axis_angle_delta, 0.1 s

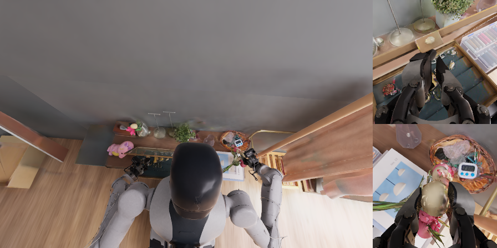R 338 -387 246, 68 43 -59, 57 -82 6, 34. L 247 305 219, 82 -48 -30, -50 -86 1, 0. Camera 19 18 1316, 45 3 -89, 9 -100 1

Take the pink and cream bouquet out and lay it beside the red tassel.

right position: -0.8 -0.7 -1.3; rotation: 0.70 0.32 -0.64 3.2; gripper: 0.0
left position: 0.4 0.0 0.2; rotation: -0.24 -0.71 -0.66 0.9
